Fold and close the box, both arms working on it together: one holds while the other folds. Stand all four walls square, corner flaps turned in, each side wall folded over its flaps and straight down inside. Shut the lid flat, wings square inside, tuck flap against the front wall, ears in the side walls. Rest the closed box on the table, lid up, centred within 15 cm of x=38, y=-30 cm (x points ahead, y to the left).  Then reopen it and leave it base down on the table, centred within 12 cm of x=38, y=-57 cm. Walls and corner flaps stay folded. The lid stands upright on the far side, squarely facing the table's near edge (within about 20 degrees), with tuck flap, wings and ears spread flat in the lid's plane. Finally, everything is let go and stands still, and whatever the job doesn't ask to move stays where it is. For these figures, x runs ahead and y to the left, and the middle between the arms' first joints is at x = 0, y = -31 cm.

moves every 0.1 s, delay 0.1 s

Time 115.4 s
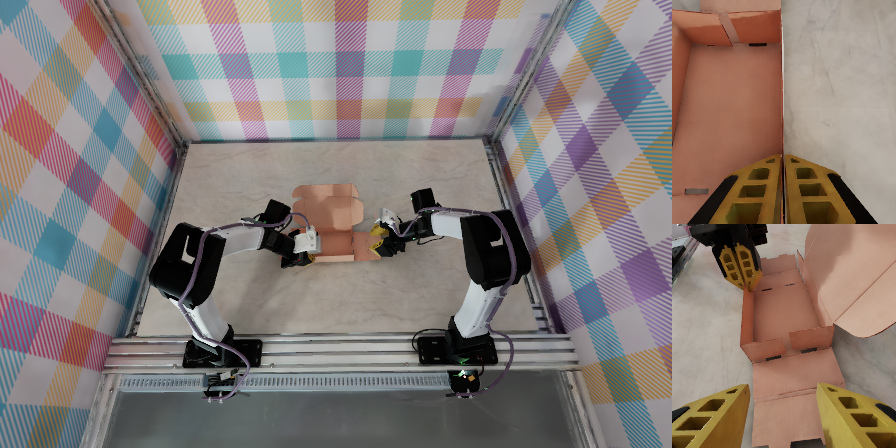C559 R524726369415552503513515598047 L482733359565576500503497400002

R508497506484525504500 L499501499
R508497506484525504500 L500501499500500498499
R509497506484525504500 L499501499500500497499
R510497506484525505500 L499502499500500497499
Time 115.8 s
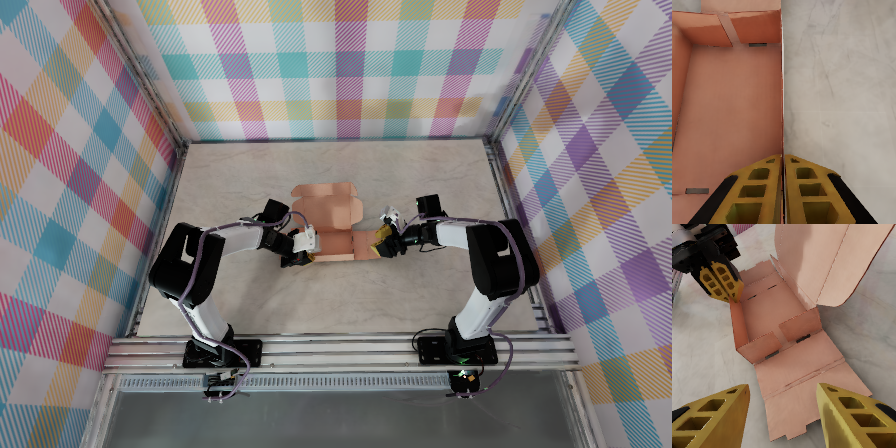C559 R526725369416552513533532589047 L482733359567575500503497400002

R510497507484526505500 L499502498501501497499
R510498507484526505500
R510497507484526504500 L500500499501501498499
R510497507485526504500 L500499500500500498499
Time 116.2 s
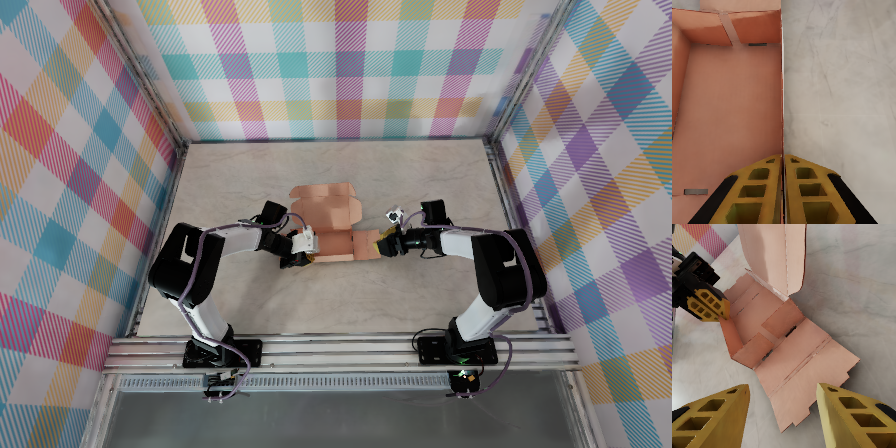C559 R528724369419554523553549569047 L481733359569573500503497400002

R510497506485526504500 L499499500500500497499
R510499505485526504500
R511499505484526504500
R511499505485526504500 L500500500500500498499
